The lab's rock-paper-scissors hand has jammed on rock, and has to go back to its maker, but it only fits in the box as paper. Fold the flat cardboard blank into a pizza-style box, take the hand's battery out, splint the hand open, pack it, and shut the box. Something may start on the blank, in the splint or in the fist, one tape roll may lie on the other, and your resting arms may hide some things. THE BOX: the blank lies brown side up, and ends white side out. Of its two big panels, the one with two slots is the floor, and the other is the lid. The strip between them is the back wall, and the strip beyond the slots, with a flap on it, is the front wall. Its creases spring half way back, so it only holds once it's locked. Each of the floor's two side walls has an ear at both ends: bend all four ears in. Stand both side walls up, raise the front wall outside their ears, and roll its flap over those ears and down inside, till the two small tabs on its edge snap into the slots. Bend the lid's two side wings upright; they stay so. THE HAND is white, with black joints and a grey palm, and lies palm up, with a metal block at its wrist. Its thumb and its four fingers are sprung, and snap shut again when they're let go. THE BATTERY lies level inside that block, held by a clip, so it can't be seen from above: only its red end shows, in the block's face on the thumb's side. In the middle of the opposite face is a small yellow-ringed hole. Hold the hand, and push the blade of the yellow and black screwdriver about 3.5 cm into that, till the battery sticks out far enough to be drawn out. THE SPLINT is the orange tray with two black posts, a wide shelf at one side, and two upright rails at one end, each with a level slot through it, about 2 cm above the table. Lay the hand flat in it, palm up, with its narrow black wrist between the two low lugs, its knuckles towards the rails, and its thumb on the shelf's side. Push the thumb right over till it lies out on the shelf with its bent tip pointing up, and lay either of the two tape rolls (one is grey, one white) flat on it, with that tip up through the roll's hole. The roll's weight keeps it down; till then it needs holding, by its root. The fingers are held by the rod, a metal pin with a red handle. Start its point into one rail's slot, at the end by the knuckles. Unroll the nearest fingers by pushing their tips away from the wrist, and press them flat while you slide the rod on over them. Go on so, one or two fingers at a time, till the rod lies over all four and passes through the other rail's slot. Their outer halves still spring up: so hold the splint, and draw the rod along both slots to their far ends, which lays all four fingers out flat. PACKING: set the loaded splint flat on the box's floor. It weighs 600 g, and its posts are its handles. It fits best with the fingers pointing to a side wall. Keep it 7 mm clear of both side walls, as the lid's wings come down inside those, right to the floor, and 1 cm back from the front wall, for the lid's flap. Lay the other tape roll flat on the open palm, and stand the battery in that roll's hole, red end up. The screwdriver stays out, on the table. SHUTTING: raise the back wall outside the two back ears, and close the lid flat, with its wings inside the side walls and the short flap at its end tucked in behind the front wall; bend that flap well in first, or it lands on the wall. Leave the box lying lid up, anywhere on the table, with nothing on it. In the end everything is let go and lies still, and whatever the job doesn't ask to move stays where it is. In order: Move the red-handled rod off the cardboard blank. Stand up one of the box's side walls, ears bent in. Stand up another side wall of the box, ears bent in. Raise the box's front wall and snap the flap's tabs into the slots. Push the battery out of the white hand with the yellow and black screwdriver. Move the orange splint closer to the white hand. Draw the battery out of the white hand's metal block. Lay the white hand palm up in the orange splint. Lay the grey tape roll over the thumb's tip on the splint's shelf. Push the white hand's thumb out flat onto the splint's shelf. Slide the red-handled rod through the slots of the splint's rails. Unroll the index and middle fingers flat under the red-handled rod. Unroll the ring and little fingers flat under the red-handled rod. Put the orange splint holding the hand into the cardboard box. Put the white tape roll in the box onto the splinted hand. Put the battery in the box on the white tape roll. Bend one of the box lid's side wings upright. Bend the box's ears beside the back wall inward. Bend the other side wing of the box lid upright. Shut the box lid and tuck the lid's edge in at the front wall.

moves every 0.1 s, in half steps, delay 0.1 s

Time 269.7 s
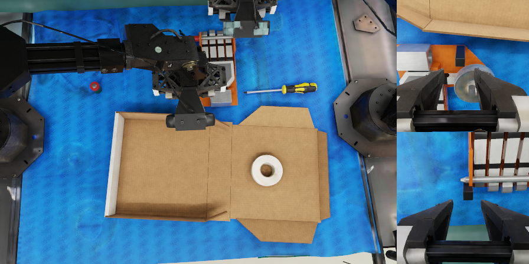C578 R523678354497600500400497495035 L494673311496600497400496494034

L501514497
L501514497
L501514497
L501514497
L501514497
L501514497
L503510497
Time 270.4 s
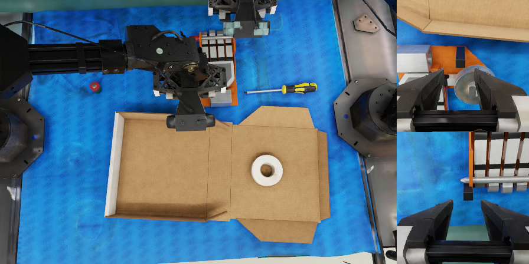C578 R523678354498600500400498495035 L495674311495600497400495494034

L503506497
hold
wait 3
R500504500 L502506499
R500512500 L502512499
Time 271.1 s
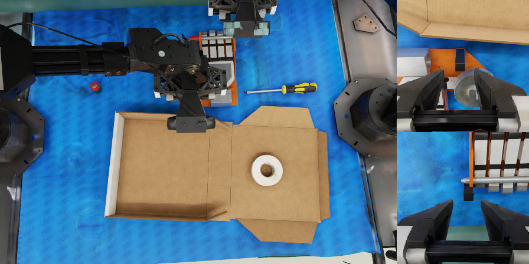C578 R523678354498600499400498495035 L495676311495600498400494495034

R497522499 L499522498
R497526499 L497528497
R499528498 L493530498501502502500
R499528498 L493526498
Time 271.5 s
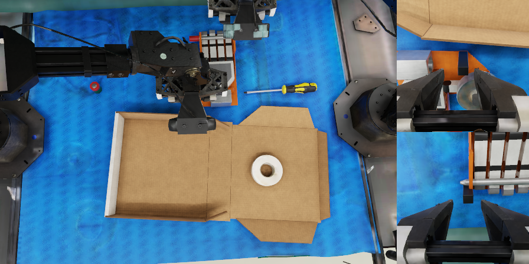C578 R523680354497600500400497495035 L496678311496600498400496495034

R501528497 L493522498
R501528496 L495522498
R501524497 L496518499
R499522498 L493518498
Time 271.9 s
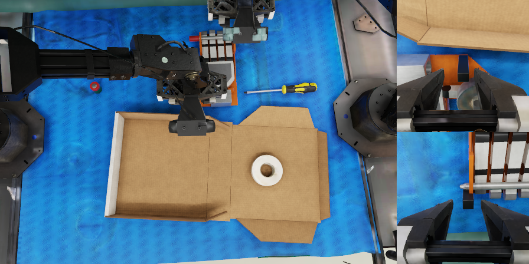C578 R523683354497600500400497495035 L496682311496600498400496496034

R501522497 L493516498
R501518497 L493514498
R501514497 L493510498
R501512497 L491508499
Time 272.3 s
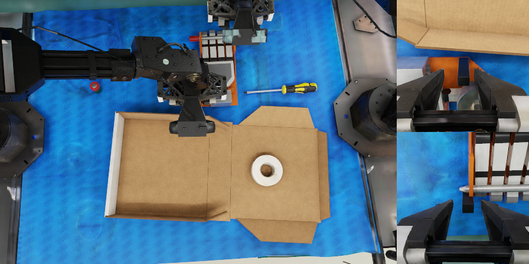C578 R523685354497600500400497495035 L496683311496600498400496496034

R501510497 L491506499
R501506497 L493506498
R499504498 L493504498
L493504498
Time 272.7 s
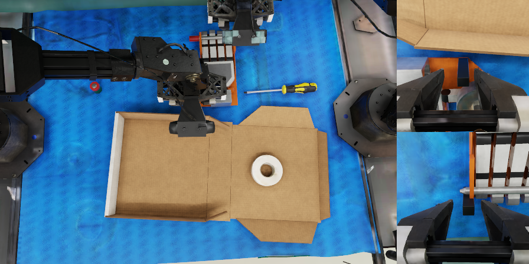C578 R523686354498600500400498495035 L495684310496600498400496496034

R499504498 L493504498
L493504498
L493504498
L496502499
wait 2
R500500500500500500466 L498500501500500500466
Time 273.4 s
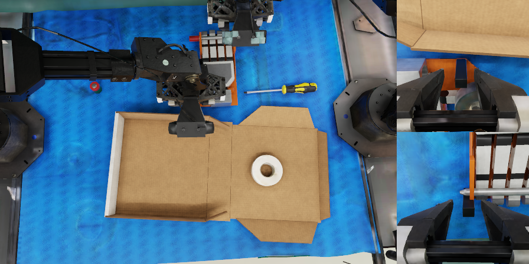C578 R523686354498600499400498495035 L495684310495600498400495496034

R498500501500500500466 L498500501500500500466
R500500500500500500480 L500500500500500500481
R500500500500500500487 L500500500500500500487
R500500500500500500487 L500498500500500500487
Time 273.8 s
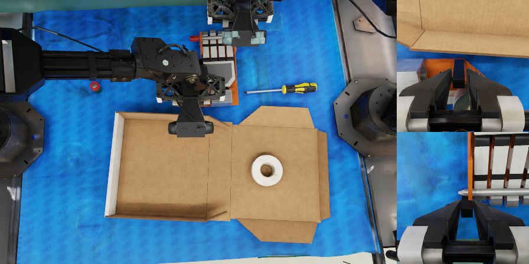C578 R523686354498600499400498495014 L495684310495600498400495496014

R500500500500500500487 L500500500500500500487
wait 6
R500482500 L500482500
R500464500 L500462500
R498448501 L500448500
R496434508 L505434502
R495426510 L505426502
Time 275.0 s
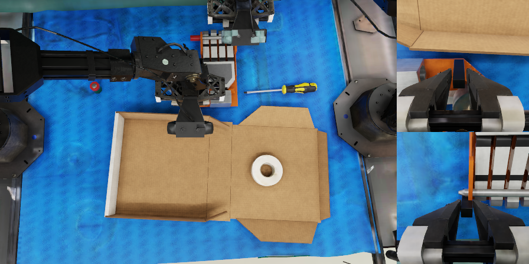C578 R523684352500600497400499495014 L494681310493600498400493497014

R495424510504500505490 L506426504
R494424508504500505490 L505426502
R494424508504500505490 L504426501500498494490
R490432495506500504490 L498434488
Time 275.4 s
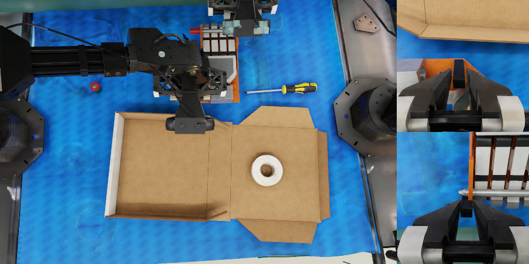C578 R523675352500600497400500495014 L494673310493600498400492497014

R487440481506500504490 L494442477
R480452461504500505490 L486456456
R474464444504500505490 L480464439501500496490
R470472432504502505490 L474472428
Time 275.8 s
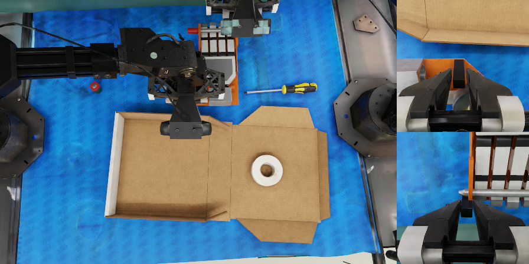C578 R521669347500600497400500496014 L492667305493600498400493497014

R471476425504502505490 L473478425501502496490
R472480423504502505490 L472482423500504494490
R473482425504502505490 L472484423500504494490
R473482425504502505490 L472482423
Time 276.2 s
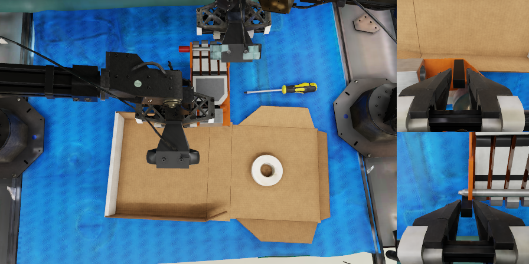C578 R516668334500600498400500497014 L487666292493600499400493499014

R473482425 L472482423
R473484425501502504490 L472482423498502494490
R473484425 L472482423498502494490
R471484425 L472482423
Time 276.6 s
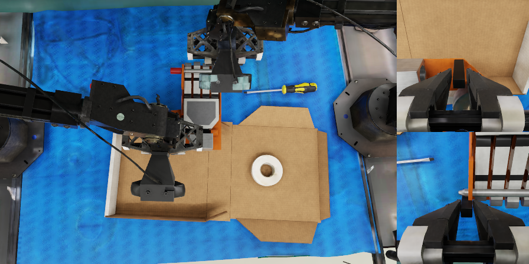C578 R512668320500600499400500500014 L481666278493600499400493501014

R469484426502502506490 L472484423499502496490
R469486424 L471484423
R467488425 L470486422
R467488427501502504490 L471488425499502496490
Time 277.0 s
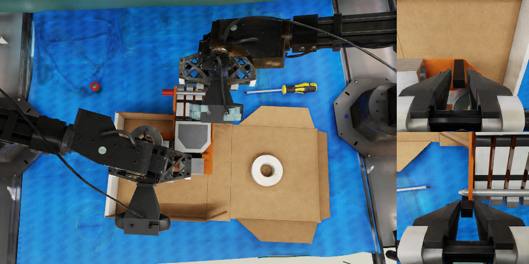C578 R507667306499600499400499501014 L476665265493600499400493503014

R471490436 L474488433
R477488453 L481488447
R480490462 L485488457
R480490469 L487488464
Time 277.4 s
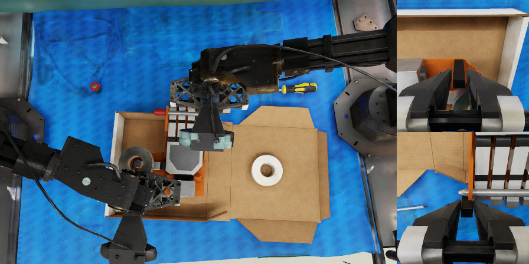C578 R504667295498600499400498502014 L472665254493600499400493504014

R484492472 L488490466
R485492476501502502490 L492490471
R488490485 L495488480
R490494491 L497492484
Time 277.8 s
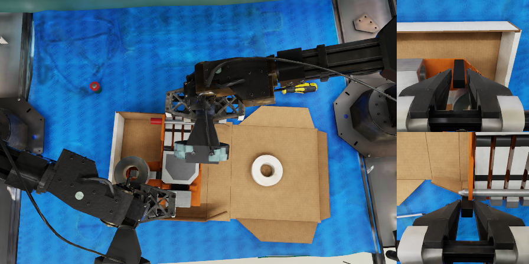C578 R502667290498600499400498503014 L470666249493600499400493504014

R491498493 L497494486499500496490
R490500491 L497496484
R491504493 L498502488
R493506498 L501504491
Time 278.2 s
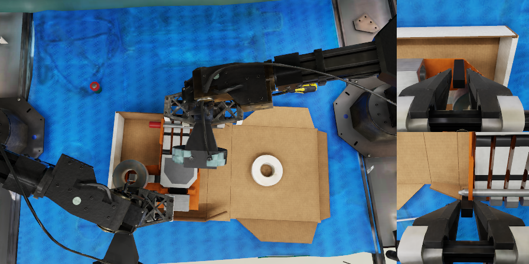C578 R501668288498600499400498503014 L469666248494600499400494505014

R494504502 L502502495
R496500501 L503498497
R496498501 L503496497
R496498501 L504494494
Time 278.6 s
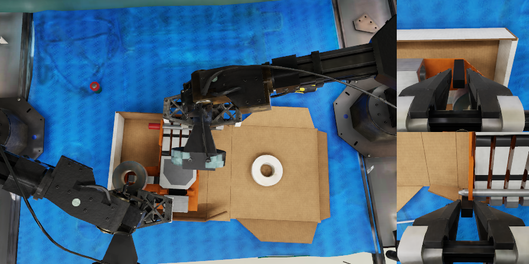C578 R501669288498600499400498503014 L469667247494600499400494505014

L504496494
R497496503 L505494496
R497496503 L505494496
R497496503 L505494496
R497496503 L505494496
R499496503 L505494496
R498496501 L505494496
R499496503 L505494496
R499496503 L505496496
R499498503 L503496497
R499496503 L501496497
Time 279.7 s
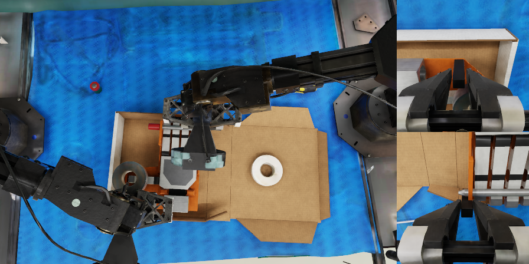C578 R500669288498600499400498503014 L469667247494600499400494504014

R499496503 L504496499
R499496503 L502496499
R499496503 L502496499
R499496503 L502496499
L502496499
L502496499
L502496499
L502496499
L502496499
R499502498 L501500497
R497504499 L501504497
R496510499 L501508496
R496514499500498500490 L499514496500498500490
R497524499 L499524496
R498534501 L498536501
R500542500 L497546503
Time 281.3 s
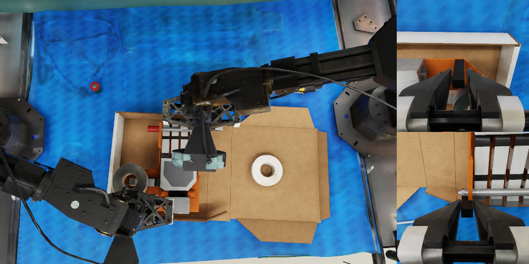C578 R500671287497600499400497501014 L469668246496600498400496502014

R501544502 L495552504
R501544502 L493552505
R501544502 L494552506
R501532502 L494540506
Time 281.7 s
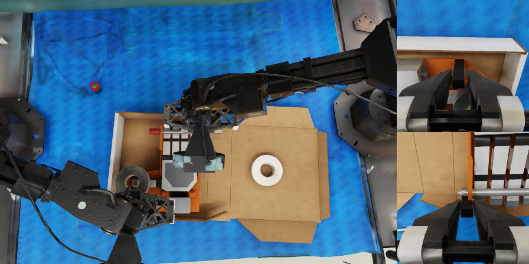C578 R500677287497600499400497501014 L470674246497600498400497502014

R499528503 L494538506
R499526503 L494536506
R501528502 L492538507
R500522500 L493532505
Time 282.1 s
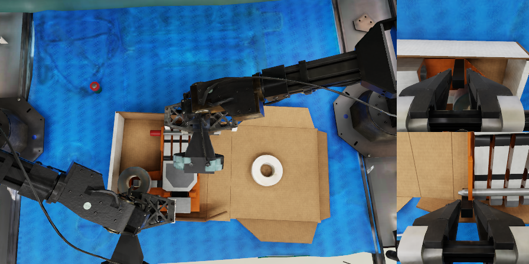C578 R500681287497600499400497501014 L470677246497600498400497502014

R500522500 L491530505
R500522500 L492532507
R500522500 L492532507
R500520500 L492530507
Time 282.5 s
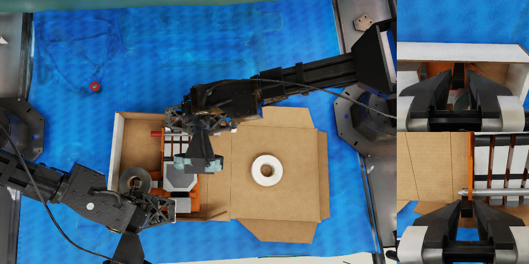C578 R500683287497600500400497500014 L470680245497600497400497502014

R501516502 L492526507
R501512502 L492522507
R499508503 L492518507
R501508502 L492518507
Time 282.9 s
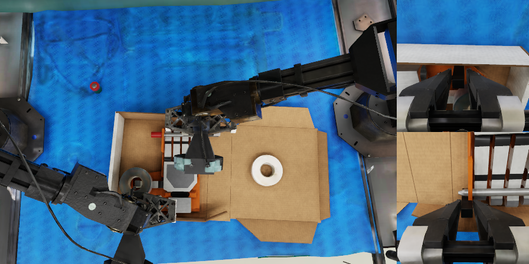C578 R500684287497600500400497500014 L470681245497600497400497502014

R501508502 L492518507
R501508502 L492518507
R501508502 L492518507
R501508502 L492518507
R501506502 L492514507
L492512507
L493508505
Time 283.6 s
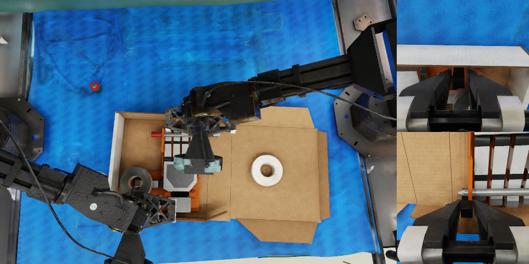C578 R500685287498600500400498501014 L470682246496600498400496502014

L495506504
L493506505
L495506504
L495506504
L495506504
L495506504
L495506504
L495506504
L497504503
hold
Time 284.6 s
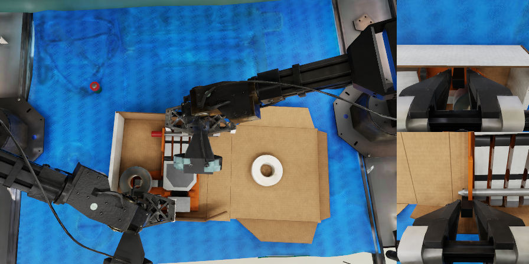C578 R500686287498600500400498501014 L469683246496600499400496503014

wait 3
R498500501500500500514 L498500501498500501514
R498500501500500500514 L499500498498500501514
R500500500500500500511 L500498500500500500510
hold
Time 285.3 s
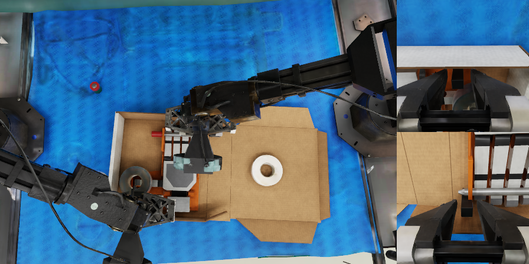C578 R500686287498600499400498502025 L469683246495600498400495504025

hold
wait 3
R499478498 L502476499
R499456498 L502454499
R502440495 L503438501499498498500
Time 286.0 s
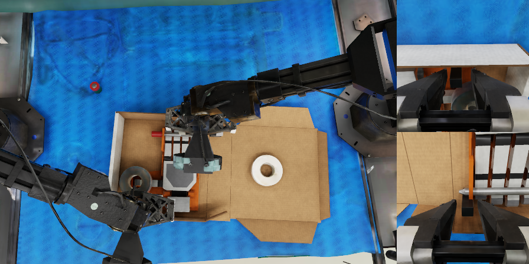C578 R500685287499600499400499502026 L468683247493600500400493504026

R504434492 L505430502497496497500
R519442481501498504514 L499440515499490496514
R534452469501496502514 L497450527499486496513
R553468451502494499508 L492466537499482498507
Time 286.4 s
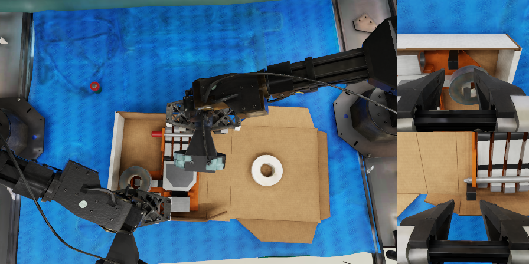C578 R502676287498600499400498503035 L467674248493600500400493502035

R567484442501494497500 L484480546500478500500
R558492449502494499500 L484488540500480500500
R561496451502492499500 L482492540500480500500
R565498451502492499500 L481494543500478500500
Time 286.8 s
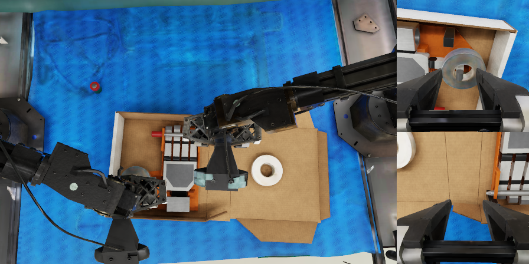C578 R511673279499600500400499502039 L464671254493600499401493491039

R563500450500492500500 L483494542500478500500
R565500449501490502500 L482496545500478500500
R567502449501490502500 L482496545499478498500
R565502449501490502500 L483496542500478500500
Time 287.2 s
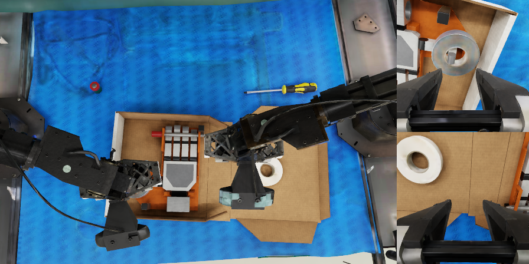C578 R522672270498600500400498498039 L461671261492600499403492479039

R562516453501490502500 L480496550500474500500
R559528458500490500500 L475498556500470500500
R541554473502492499500 L471498561500464500500
R524572485 L472498563500464500500
